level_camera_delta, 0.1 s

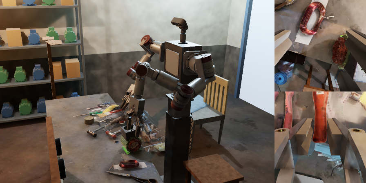R -115 839 1927, -53 77 -34, -54 -1 84, 20. L -26 710 1288, -14 98 -10, -58 -1 82, 71. Camera 899, 0 34 94, 100 0 0

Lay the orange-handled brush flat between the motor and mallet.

R502489501499499500480 L496488509504492493499
